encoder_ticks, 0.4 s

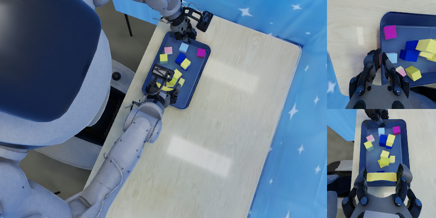R joints -44 -71 3 -99 -53 -7 36, 220 183 85, 0 77 -64, 100 0 0, 83. L joints 129 -71 -113 -115 53 -15 -43, 225 389 26, 53 -13 -84, 0 -99 15, 2. Camera 308 -59 1103, -6 15 -99, 92 39 0
1542,1238,2086,919,1447,1964,2461,83,3511,1237,768,745,2656,1874,1555,2

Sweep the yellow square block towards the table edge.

1509,1225,2085,982,1412,1937,2417,97,3510,1238,766,747,2649,1870,1554,30
